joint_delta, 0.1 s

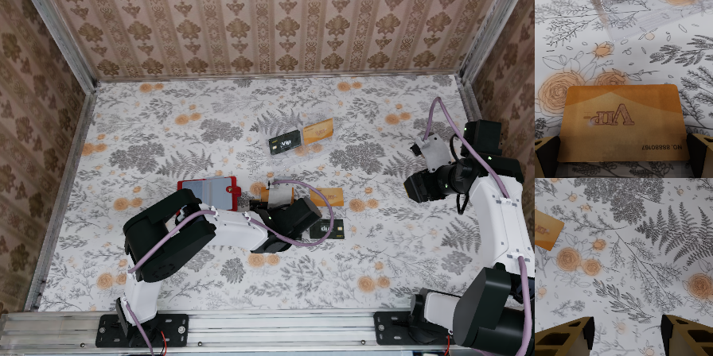R joints -14 71 57 -52 -20 -34, 282 -319 152, 45 23 -87, 42 -91 -2, 45. L joints -60 114 58 -4 -43 -46, 302 2 18, 78 2 -63, -1 -100 -4, 84. Camera -162 -1 947, 50 3 -86, 0 -100 -3

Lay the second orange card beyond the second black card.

R500500500500500500501 L499501502506499497491
